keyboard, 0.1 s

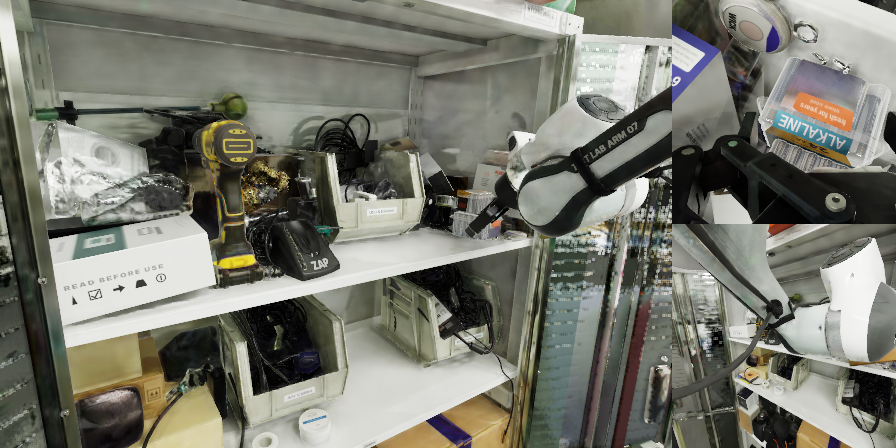R 313 180 821, -17 65 74, -76 39 -52, 89. Camera 527, 0 22 98, 100 -1 0

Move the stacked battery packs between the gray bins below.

-
